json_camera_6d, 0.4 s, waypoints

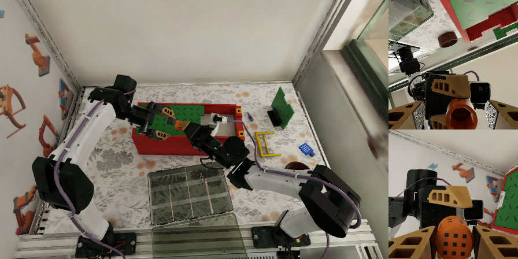R -33 -11 731, -78 -59 20, 8 23 97, 31. L -81 -11 746, 87 30 39, 24 -95 20, 56. Camera 879, 1 -54 -84
{"right": {"position": [-0.033, -0.011, 0.731], "rotation": [0.615, -0.777, 0.132, 0.077, 0.226, 0.971], "gripper": 0.031}, "left": {"position": [-0.081, -0.011, 0.746], "rotation": [-0.430, 0.078, 0.899, 0.236, -0.952, 0.195], "gripper": 0.056}}

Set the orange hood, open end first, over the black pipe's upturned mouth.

{"right": {"position": [-0.008, -0.008, 0.754], "rotation": [0.521, -0.852, -0.060, 0.344, 0.145, 0.928], "gripper": 0.000}, "left": {"position": [-0.121, -0.013, 0.753], "rotation": [-0.434, -0.120, 0.893, 0.313, -0.950, 0.025], "gripper": 0.056}}
